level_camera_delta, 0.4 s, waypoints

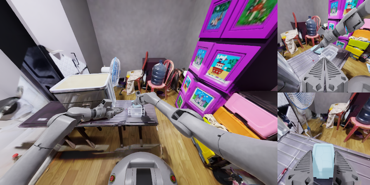R -37 637 686, -24 72 65, 94 1 34, 92. L -142 518 467, 60 53 61, 71 0 -70, 0. Base. Camera 658, 0 58 81, 100 0 0

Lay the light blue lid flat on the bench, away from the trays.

R499500500500500500522 L500500500 B500500500
